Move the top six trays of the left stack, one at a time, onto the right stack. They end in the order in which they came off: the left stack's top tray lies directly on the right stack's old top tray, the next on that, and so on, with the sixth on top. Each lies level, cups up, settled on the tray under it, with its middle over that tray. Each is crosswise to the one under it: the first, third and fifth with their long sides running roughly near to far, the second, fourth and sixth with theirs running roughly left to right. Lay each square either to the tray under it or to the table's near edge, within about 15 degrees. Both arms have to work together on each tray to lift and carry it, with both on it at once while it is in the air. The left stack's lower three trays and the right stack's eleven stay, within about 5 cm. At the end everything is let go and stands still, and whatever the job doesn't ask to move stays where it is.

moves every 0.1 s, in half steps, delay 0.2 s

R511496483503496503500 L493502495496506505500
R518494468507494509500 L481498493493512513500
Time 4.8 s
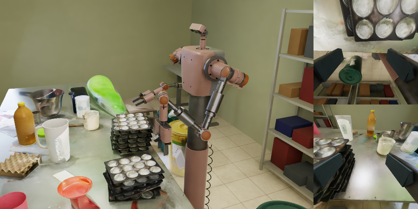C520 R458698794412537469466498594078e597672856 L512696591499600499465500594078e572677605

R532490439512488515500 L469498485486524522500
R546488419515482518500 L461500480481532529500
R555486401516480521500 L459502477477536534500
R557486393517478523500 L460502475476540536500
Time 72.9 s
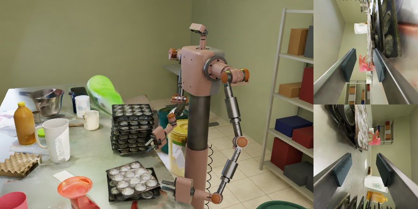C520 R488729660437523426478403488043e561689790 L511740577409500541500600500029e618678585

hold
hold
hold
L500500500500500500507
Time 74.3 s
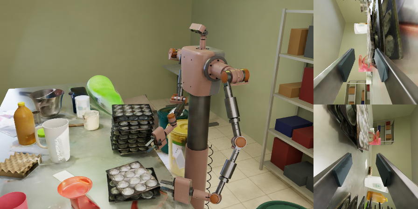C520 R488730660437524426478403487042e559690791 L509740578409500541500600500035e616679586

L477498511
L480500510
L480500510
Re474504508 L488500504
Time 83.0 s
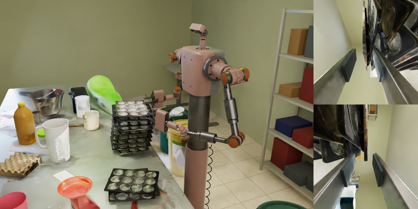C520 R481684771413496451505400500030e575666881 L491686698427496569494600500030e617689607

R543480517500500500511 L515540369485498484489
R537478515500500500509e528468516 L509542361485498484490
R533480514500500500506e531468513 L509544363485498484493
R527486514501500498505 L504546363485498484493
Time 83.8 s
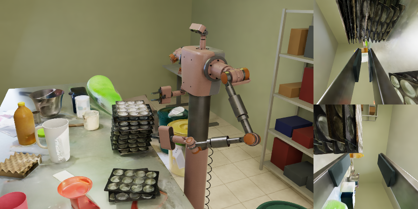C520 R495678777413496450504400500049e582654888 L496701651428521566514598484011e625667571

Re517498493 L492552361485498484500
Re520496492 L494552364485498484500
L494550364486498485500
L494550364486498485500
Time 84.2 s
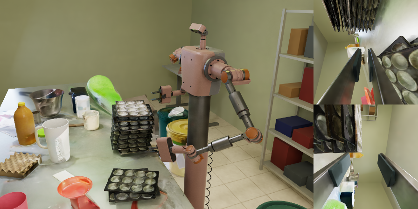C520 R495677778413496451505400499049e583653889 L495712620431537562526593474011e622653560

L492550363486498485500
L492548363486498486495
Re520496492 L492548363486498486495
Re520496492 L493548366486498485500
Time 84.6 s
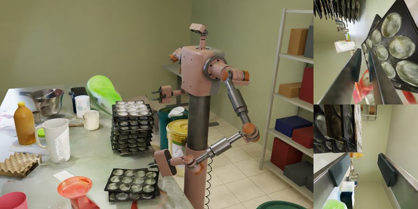C520 R495677778413496451505400499049e584653888 L494723593435550557537587466008e615646555

L493548370486498485500
L493536395490496488496
L493526425493498491500
L494512464
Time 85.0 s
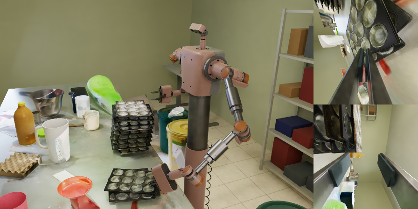C520 R495676778413496451505400500049e586653887 L494733566440562551547578459001e604644554

Re513498494 L496504488
Re512498496
hold
hold
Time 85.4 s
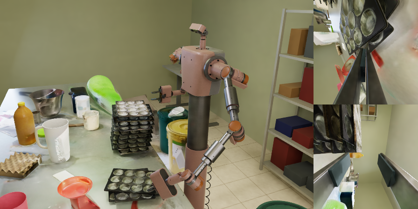C520 R495676778413496451505400500049e587653887 L493735559442565549550576458000e599644555

hold
L498520506
L496540511
L496556518
L495562520
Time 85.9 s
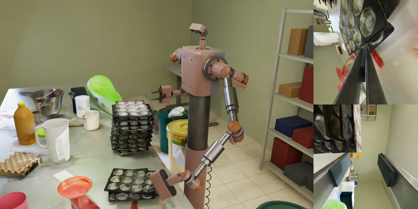C520 R495676778413496451505400500049e588653887 L493736559442565549549576457000e598645556

L502544524
L510520527
Re517496493 L515506529
Re520496490 L516502527
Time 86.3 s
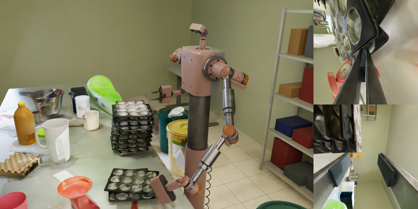C520 R495676778413496451505400500049e588653887 L493748564442565549549576457000e594651561

L517502529
L518500528
L518500526
L517500523
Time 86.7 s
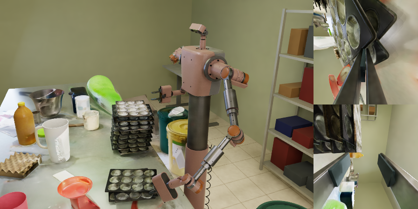C520 R495676778413496451505400500049e590652886 L496748571442565549549576457000e600651560

L515500522
Re518498492 L514500520
Re519496490 L512490496500500500514
L512480472500500500505
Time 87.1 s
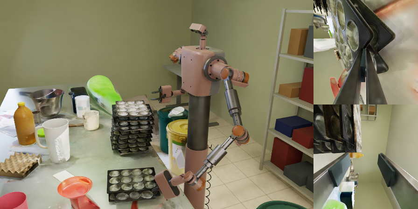C520 R495676778413496451505400500049e590652886 L498748575442565549549576457000e605651559

L522458468500498500506
L531440473500498500510
L539428480500500500521
L544426484498500499517
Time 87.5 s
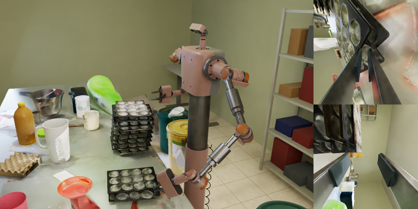C520 R495676778413496451505400500049e592652885 L502742571442565549549576457012e610646555

Re516498491 L536438488498500499514
Re519496490 L529452491500500500509
L515476495
L505494498
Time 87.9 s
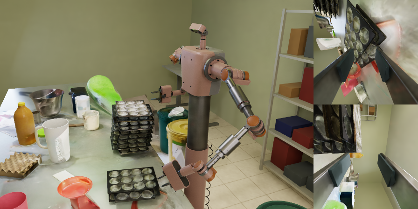C520 R495676777413496451505400500049e594652884 L509730569442565549549576457037e618635550

hold
hold
hold
hold
hold
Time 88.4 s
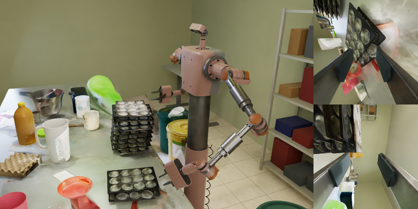C520 R495676778413496451505400500049e595652883 L511727568442565549549576457040e620632549

hold
hold
hold
hold
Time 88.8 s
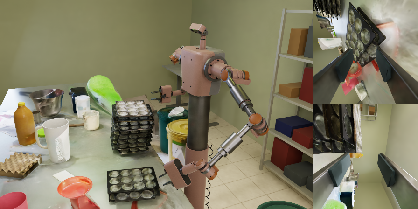C520 R495676778413496451505400500049e595652883 L511727568442565549549576457040e620632549

hold
hold
hold
hold
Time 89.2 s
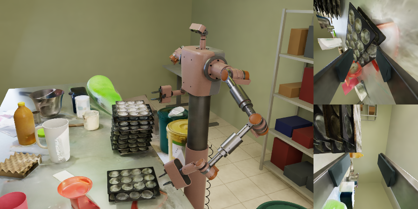C520 R495676778413496451505400500049e595652883 L511727568442565549549576457040e620632549

hold
hold
hold
hold
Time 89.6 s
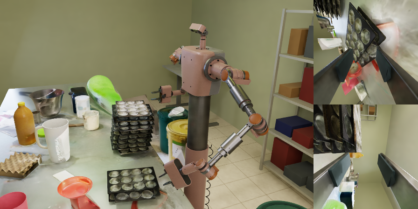C520 R495676778413496451505400500049e595652883 L511727568442565549549576457040e620632549

done
